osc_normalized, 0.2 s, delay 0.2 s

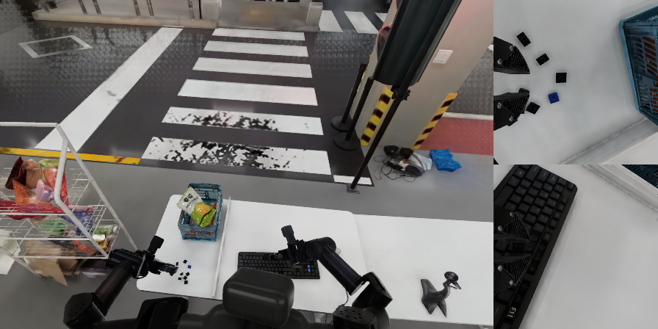R 451 -98 70, 24 45 -86, 45 -84 -31, 14. L 358 415 57, 24 -45 -86, -42 -85 32, 23. Camera -101 31 1332, 69 3 -72, 6 -100 2

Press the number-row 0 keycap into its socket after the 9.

[0.003, 0.006, -0.025, -0.072, 0.072, -0.068, 0.86, -0.007, 0.007, -0.031, 0.116, -0.036, -0.055, 0.52]
